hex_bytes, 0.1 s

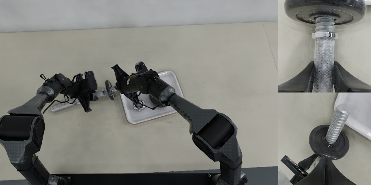R -91 850 353, -50 83 26, 49 52 -70, 0. L -203 943 350, 41 90 14, 29 2 -96, 24. Camera 982, -1 93 36, 100 1 0

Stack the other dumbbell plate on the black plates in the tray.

7DC8048447BB7CE883FFF7E581681D7E27ED7FDFFF
